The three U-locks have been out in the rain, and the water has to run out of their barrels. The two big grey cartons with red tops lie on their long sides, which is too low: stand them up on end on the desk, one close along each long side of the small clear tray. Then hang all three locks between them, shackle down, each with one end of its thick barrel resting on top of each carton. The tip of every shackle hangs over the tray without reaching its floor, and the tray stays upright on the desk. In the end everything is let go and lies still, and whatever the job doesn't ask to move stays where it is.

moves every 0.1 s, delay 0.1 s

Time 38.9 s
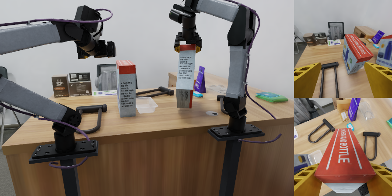C517 R552514499513582555597500477077 L451514454504532595600494498092

R496502503
R496502503
R496502503
R496502503
R497502503
R497502503
R497502503
R498502502
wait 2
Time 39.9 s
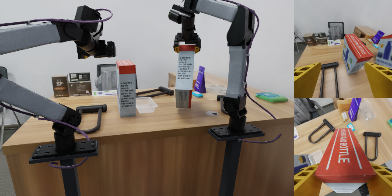C517 R551515500513582556597500477077 L451514454504532595600494498092

hold
hold
R497491494507496500490
R493480489513492500490
R490473485520489500490
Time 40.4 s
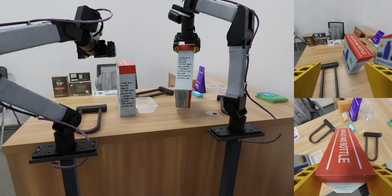C517 R550514499512581557598501479076 L451514454504532595600494498092

R494466483524488501490
R497466487527490501490
R495469492528491501490
R489479497529492501490
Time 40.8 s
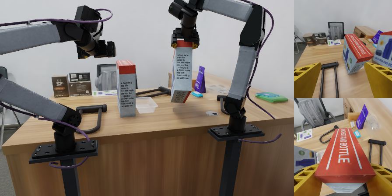C517 R545508492501570572600505495075 L451514454504532595600494498092

R482487501530492502490
R477499503531492504490
R475504504531493506490
R481495506526496508490
